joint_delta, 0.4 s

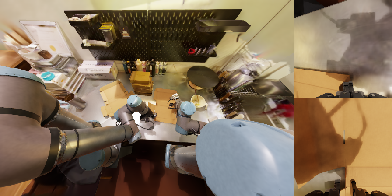R joints 80 -85 153 -187 -88 -2, 418 -227 46, 49 -5 -87, 11 99 0, 18. L joints 32 -84 143 -169 -105 -54, 283 -24 45, -4 -42 -91, 8 90 -42, 1. Camera 76 1 748, 49 5 -87, 7 -100 -2

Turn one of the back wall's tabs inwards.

R497426501575503498498 L501441460588521639521
